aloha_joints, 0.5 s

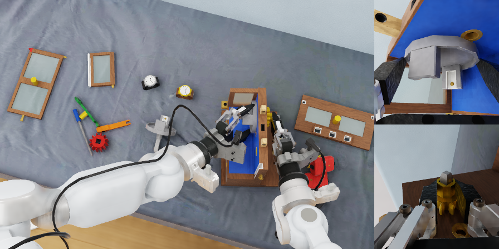R joints -53 71 -12 73 117 9 -8, 575 -22 136, 87 41 -27, -26 -8 -96, 20. L joints 31 -56 47 -74 16 4 -18, 559 31 137, 78 -53 -34, -48 -14 -87, 78. Camera 85 59 1417, 31 9 -95, 27 -96 0
[0.533, -0.984, 0.829, -1.295, 0.275, 0.074, -0.311, 0.80, -0.925, 1.231, -0.204, 1.277, 2.041, 0.152, -0.131, 0.20]

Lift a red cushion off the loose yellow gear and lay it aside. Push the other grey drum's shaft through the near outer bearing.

[0.541, -0.963, 0.830, -1.325, 0.275, 0.083, -0.316, 0.96, -0.946, 1.217, -0.200, 1.307, 2.043, 0.161, -0.130, 0.36]
